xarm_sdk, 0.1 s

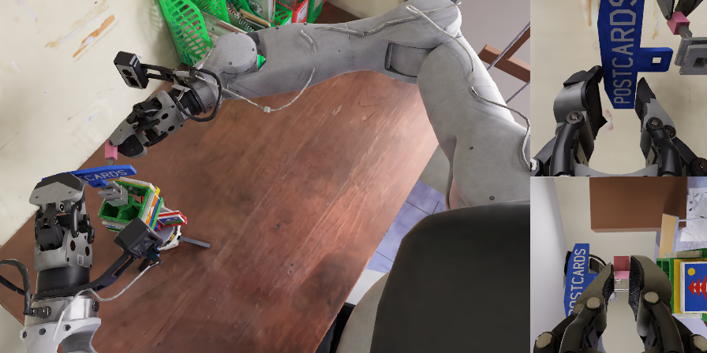R 546 -177 384, 54 84 0, -1 0 -100, 13. L 535 -76 451, 48 -88 -1, 0 0 -100, 27. Camera 229 -14 903, 12 -34 -93, -94 -34 0
right.set_servo_cartesian([545.5, -177.2, 384.3, -90.2, 0.7, -32.9])
right.set_gripper_position(94)
left.set_servo_cartesian([534.7, -75.7, 450.8, -90.3, 0.0, -151.2])
left.set_gripper_position(190)

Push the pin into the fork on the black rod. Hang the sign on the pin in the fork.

right.set_servo_cartesian([547.4, -174.8, 389.4, -89.7, 0.1, -32.5])
right.set_gripper_position(0)
left.set_servo_cartesian([534.7, -75.6, 450.5, -90.3, 0.1, -151.2])
left.set_gripper_position(0)
